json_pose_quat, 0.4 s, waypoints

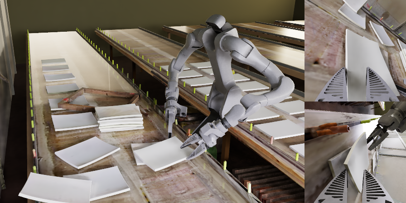R 341 149 70, 38 82 -43, 18 39 90, 47. L 338 358 59, 69 -29 -67, 14 -85 51, 61. Camera 998 1694 875, -32 -88 -34, -94 34 0
{"right": {"position": [0.341, 0.149, 0.070], "rotation": [0.118, 0.181, 0.826, 0.521], "gripper": 0.047}, "left": {"position": [0.338, 0.358, 0.059], "rotation": [0.225, 0.898, 0.162, 0.342], "gripper": 0.061}}

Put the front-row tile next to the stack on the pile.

{"right": {"position": [0.336, 0.071, 0.067], "rotation": [0.112, 0.177, 0.828, 0.521], "gripper": 0.046}, "left": {"position": [0.337, 0.274, 0.062], "rotation": [0.260, 0.888, 0.135, 0.353], "gripper": 0.060}}
